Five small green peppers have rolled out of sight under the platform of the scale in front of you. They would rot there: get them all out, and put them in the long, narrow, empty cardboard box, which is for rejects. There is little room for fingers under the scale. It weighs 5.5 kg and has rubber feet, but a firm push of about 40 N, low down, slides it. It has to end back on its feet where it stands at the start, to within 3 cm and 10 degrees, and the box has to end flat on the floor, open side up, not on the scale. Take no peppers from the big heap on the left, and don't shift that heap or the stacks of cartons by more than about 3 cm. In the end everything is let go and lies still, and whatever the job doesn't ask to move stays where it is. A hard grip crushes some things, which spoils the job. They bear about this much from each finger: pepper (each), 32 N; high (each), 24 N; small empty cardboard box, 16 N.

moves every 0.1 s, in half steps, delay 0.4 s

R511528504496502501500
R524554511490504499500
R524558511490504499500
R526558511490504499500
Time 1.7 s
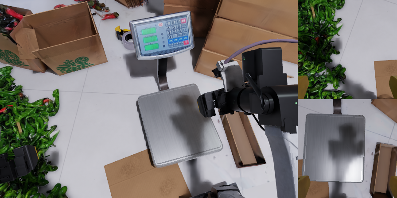C564 R545626309491587549596495526094 L404627268487588546596500527094

R529564515490502499500
R533574516487504500500
R523554513491500501500
R521554512491500501500
R522558514492502499500
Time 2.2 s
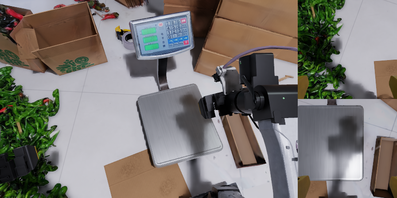C564 R549637310494590543597496523094 L404627268487588546596500527094

R526574516487502500500
R520556509489502500500
R524554511489502500500
R529558515492502499500
R534574517487504500500
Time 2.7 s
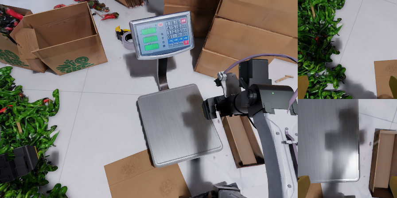C564 R555650312497593535598496519094 L404627268487588546596500527094

R524558509487502500500
R524556509490502499500
R529560515491502497500
R536576513486504497500
R527560508488502498500
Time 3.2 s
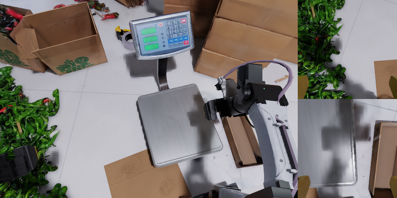C564 R560664314497596527599498516094 L404627268487588546596500527094

R529558508488504498500
R531560513491504497500
R538576513486504497500
R528560504488502498500
R530556506488502498500
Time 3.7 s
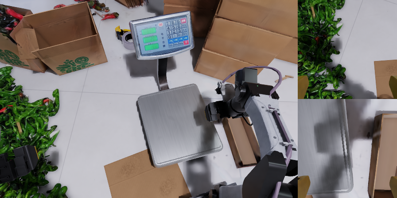C564 R565677317498598519599499513094 L404627268487588546596500527094

R536560513489504496500
R541570517489504496500
R534552517491504497500
R536532519495502496460
R537520528498502495460
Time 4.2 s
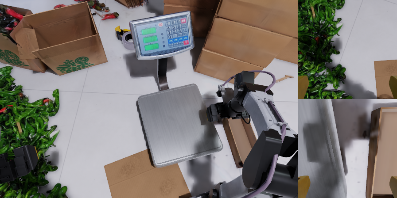C564 R570689318500599511599499510094 L404627268487588546596500527094

R541514534499502496467
R539512533501502496485
R534508529501500496493
R528504527
R525502526503500497500
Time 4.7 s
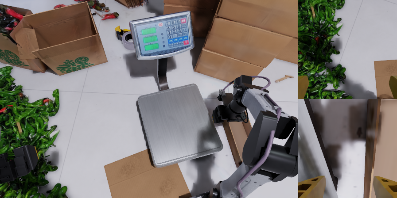C564 R576701319500600500600500507048 L404627268487588545596500527094

R525502524
R525504524501500496500
R525506524
R520502522
R517496517
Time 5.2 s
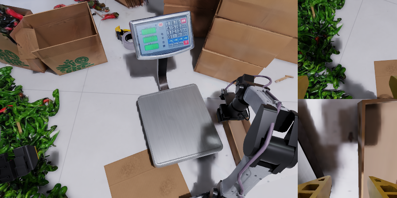C564 R580704321500600499600500506041 L404627268487588545596500527094

R515492518
R514492520
R514492520
R514492520
R510496512
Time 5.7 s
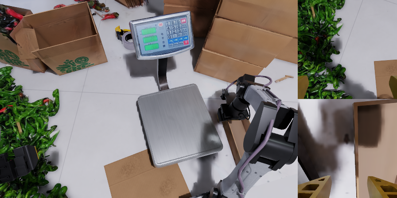C564 R581706321501600497600499506041 L404627268487588545596500527094

R506500506
hold
hold
hold
hold
R502528501
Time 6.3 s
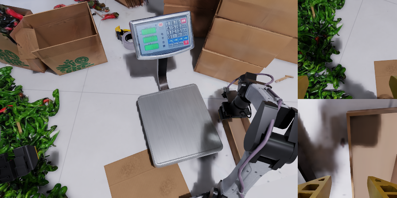C564 R583705324502600499600498506041 L404627268487588545596500527094

R504558501
R506584494
R504598476490500503500
R499572468488500504500
R513544469490508503500
R530522475495514502500
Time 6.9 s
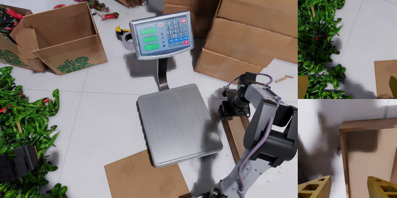C564 R585709327504600503600496506041 L404627268487588545596500527094

R551516476497522501500
R562512480497526501500
R572506488499528502500
R577500492500530500500
R579500488499532502500
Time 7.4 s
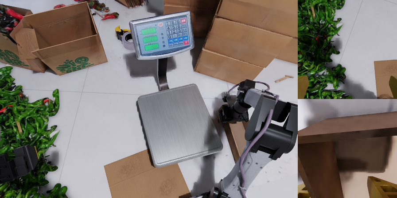C564 R589719324502600500600498502041 L404627268487588545596500527094

R577502487499532502500
R577504487499532502500
R577504487499534502500
R551478493499528502500
R529454497499522502500
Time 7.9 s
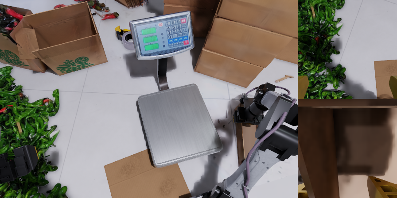C564 R606720322503600500599497483041 L404627268487588545596500527094

R502424507500514500500
R488402517503508499500
R489416517506506496500
R498432525512504491500
R496452522509502493500
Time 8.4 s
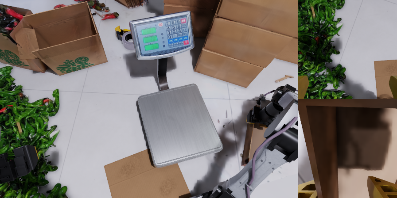C564 R619717320500600497594499467041 L404627268487588545596500527094

R492466516506502496500
R492468516506502496500
R492468516506502496500
R493470514506500496500
R497476509506500496500
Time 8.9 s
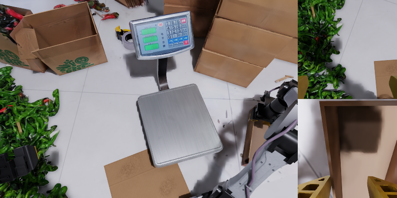C564 R619710320500600496593499464041 L404627268487588545596500527094

R501488504
hold
R496508494
R498508495
R496508494
